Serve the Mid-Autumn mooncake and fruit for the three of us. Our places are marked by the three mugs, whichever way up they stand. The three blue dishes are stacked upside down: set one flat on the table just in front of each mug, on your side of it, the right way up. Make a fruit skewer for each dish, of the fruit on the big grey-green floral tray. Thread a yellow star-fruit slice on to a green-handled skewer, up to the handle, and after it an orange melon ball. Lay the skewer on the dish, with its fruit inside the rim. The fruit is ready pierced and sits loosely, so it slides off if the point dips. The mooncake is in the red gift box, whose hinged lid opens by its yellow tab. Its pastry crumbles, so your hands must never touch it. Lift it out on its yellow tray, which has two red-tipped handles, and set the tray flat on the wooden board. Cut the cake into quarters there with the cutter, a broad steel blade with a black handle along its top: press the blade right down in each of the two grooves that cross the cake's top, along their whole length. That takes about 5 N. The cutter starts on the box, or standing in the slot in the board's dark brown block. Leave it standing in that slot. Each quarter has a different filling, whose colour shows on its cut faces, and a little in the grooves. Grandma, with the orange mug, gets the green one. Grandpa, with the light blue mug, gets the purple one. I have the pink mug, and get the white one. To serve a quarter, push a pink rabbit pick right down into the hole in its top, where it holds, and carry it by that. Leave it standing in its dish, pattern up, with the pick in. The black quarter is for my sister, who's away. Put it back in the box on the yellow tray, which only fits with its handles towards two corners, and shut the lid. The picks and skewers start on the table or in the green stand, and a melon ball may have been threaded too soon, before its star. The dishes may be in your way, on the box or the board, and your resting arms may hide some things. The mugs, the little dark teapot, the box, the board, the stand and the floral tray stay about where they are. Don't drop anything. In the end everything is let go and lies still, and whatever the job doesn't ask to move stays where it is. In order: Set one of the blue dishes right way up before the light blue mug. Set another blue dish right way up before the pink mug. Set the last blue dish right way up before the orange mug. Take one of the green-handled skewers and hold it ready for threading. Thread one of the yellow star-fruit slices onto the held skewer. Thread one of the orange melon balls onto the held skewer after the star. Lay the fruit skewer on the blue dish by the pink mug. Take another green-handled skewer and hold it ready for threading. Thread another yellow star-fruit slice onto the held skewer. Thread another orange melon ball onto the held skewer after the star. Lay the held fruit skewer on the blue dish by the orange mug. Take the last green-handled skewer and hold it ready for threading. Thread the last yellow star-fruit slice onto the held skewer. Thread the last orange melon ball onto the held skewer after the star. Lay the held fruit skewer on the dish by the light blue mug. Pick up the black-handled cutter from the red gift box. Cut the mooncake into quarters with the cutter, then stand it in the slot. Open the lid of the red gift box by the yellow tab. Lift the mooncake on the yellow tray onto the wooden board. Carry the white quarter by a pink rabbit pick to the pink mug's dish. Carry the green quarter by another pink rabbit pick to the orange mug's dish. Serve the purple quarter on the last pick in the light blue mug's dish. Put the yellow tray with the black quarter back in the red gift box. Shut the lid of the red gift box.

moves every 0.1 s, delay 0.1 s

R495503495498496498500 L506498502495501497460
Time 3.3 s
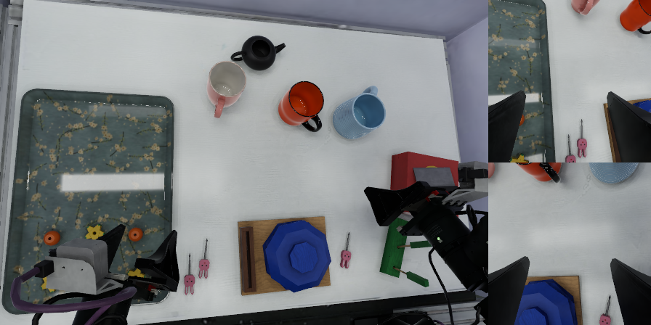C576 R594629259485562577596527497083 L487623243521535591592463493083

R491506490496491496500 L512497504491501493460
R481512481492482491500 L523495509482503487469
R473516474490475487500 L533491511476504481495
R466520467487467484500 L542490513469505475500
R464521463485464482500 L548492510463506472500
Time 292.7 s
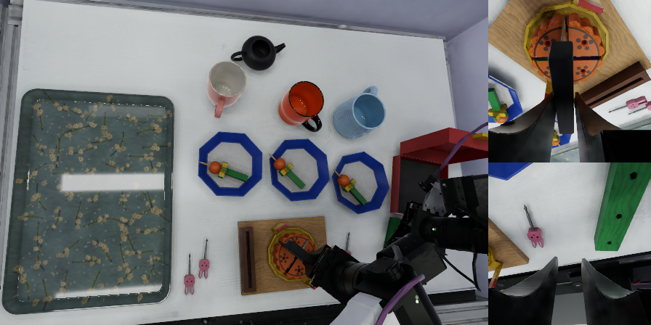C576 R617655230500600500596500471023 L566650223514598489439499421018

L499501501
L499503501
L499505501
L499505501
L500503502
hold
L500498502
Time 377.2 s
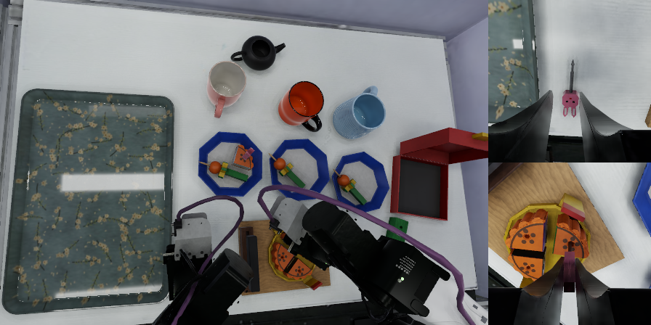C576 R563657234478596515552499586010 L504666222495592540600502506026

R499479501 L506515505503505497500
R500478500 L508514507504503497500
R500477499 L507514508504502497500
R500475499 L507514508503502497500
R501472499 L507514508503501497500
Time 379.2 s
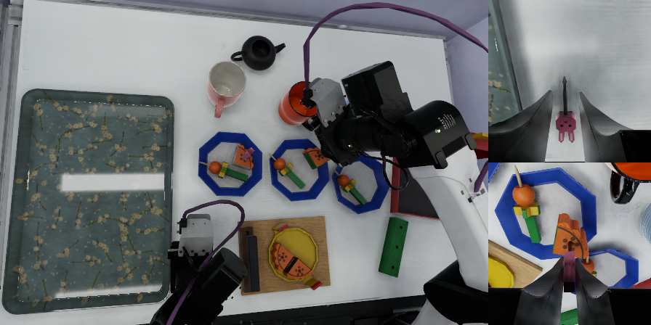C576 R573649281487597518574498568010 L506675223500591543600500501026

R490505501503502505491
R489492503505501506491
R489485502506501506491
R490481501505501506491
R491480499505501505491
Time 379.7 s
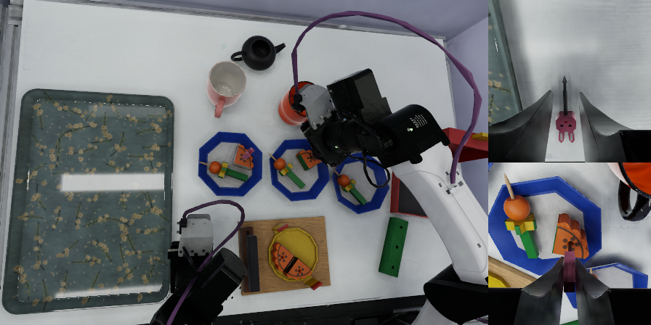C576 R572656281487598517574498567010 L506675223500590543600500501026

R492478498504501505491
R492478497504500505491
R494479498504500504491
R495483498503500503491
R496492498
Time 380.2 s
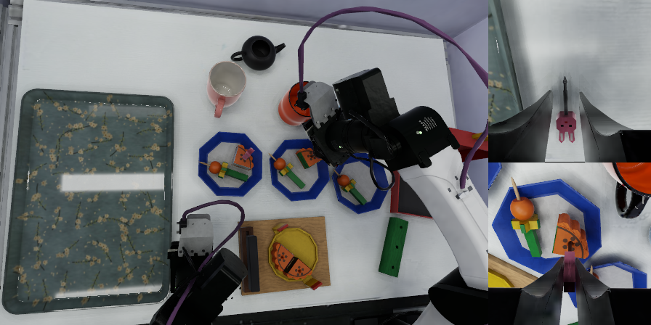C576 R571650281483596521575499566010 L506674223500590543600500502026

R497501499
R498505499
R499505500
R500505500
R500505500
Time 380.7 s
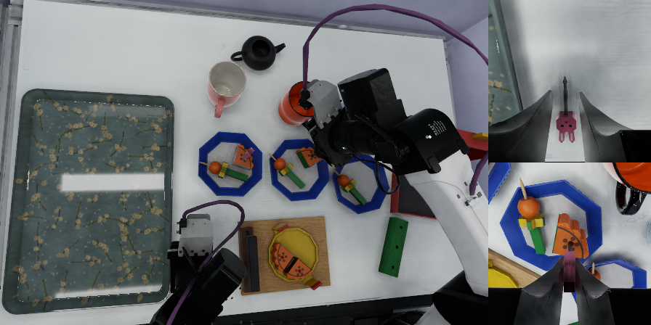C576 R570649281482596521575499566010 L506674223500590543600500502026

R500505500
R500504500
R500504500
R500504501
R501504501
R500504501
R501504500
R501503500
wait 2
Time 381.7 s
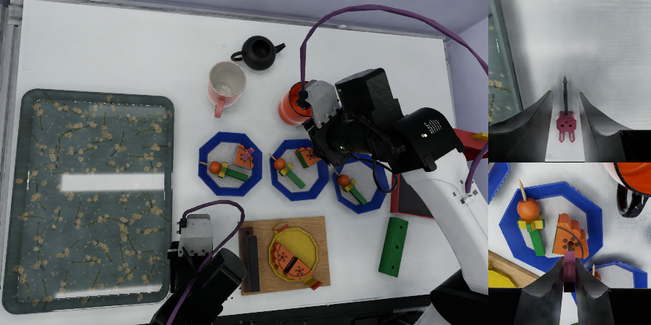C576 R570650281483596521575499566010 L506674223499590543600500502026

hold
R501504499
R502508499
R502512498
R502514498
R500509501
R499504503504500502491
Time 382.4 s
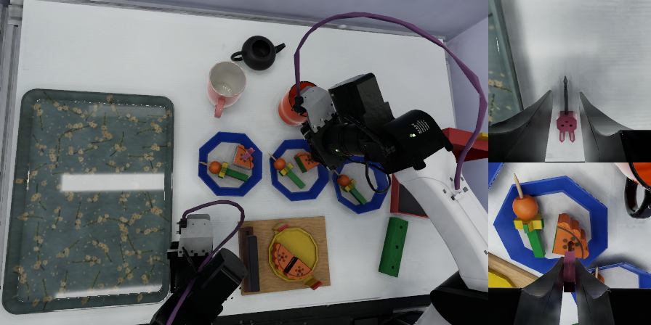C576 R571656279485597517575500566010 L506674223499590543600500502026

R499500505505500502491
R499500504504500502491
R499497504504500502491
R499497503504500502491
R499497504504500502491
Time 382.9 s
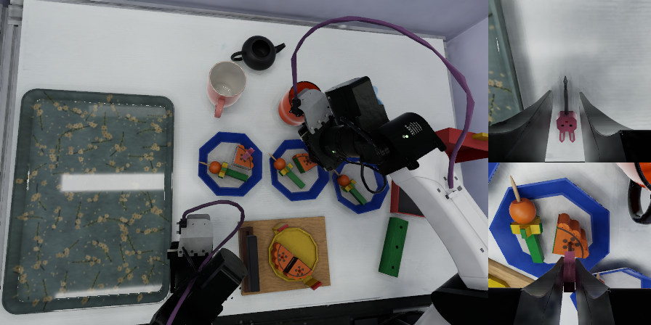C576 R571657279484597518575500566010 L506674223499590543600500502026

R499497504504500502491
R499497504503500502491
R499497504503500502491
R499497504503500502491
R499497504503500502491
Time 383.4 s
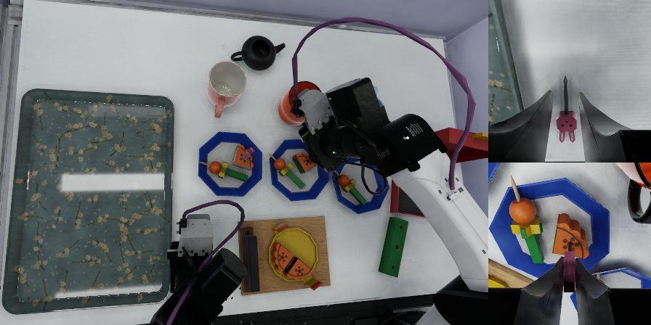C576 R571657279484597519575500566010 L506674223499590543600500502026

R499497504
R499497504
R499497503
R500498499
R502498496
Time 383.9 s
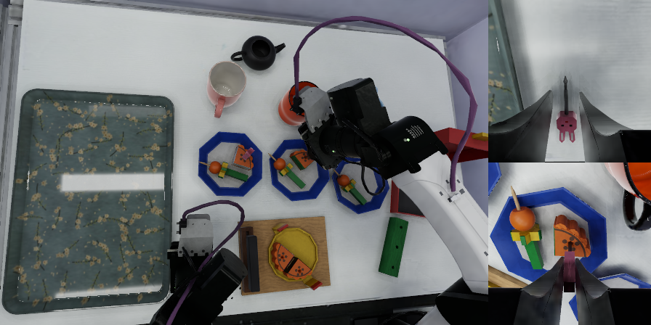C576 R570657281482596522575499566010 L506674223499590543600500502026

R502499495
R503498495
R502498495
R502498495
R502498496
R502498497
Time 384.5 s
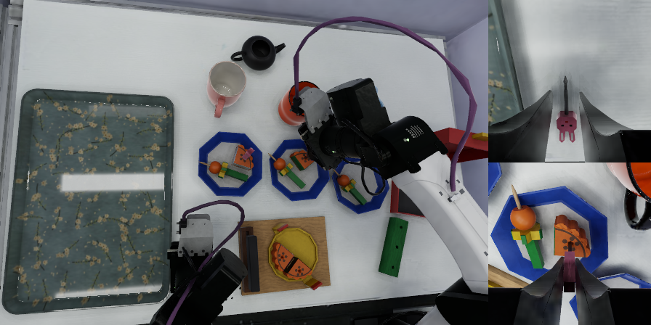C576 R570657281482596521575499566010 L506674223499590543600500502026

R501498498
R501498499
R500498500
R500498500
R499498501
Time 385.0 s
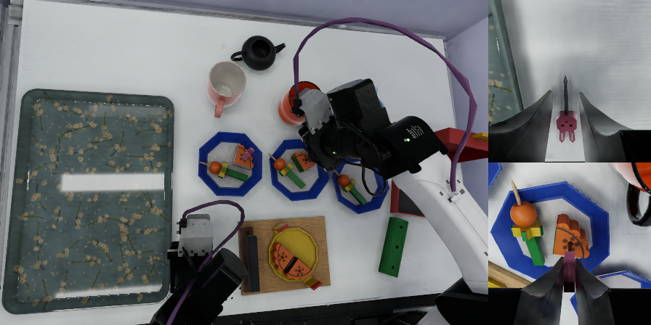C576 R571657280483596520575500566010 L506674223499590543600500502026

R499498502
R499498502
R499498502
R499498502501500500530 L500500500500500500474
R499498502501500500530 L500500500500500500474
R499498502501500500526 L500500500500500500484
